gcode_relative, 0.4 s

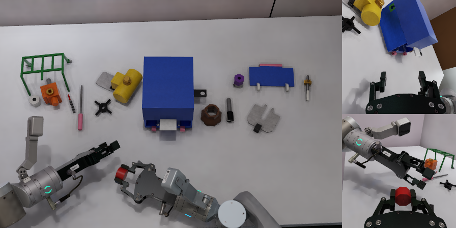R 453 55 75, 46 89 0, 89 -46 5, 26. L 522 89 76, 55 -79 -27, -32 -50 81, 59. Camera 114 -25 1039, 45 -4 -89, -9 -100 0

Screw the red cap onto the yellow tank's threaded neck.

T1 G91 G1 X0.0 Y0.0 Z0.0 A0.0 B0.0 C0.0 S0.0
T2 G91 G1 X75.4 Y-6.4 Z-7.6 A19.9 B-10.5 C-2.7 S59.8
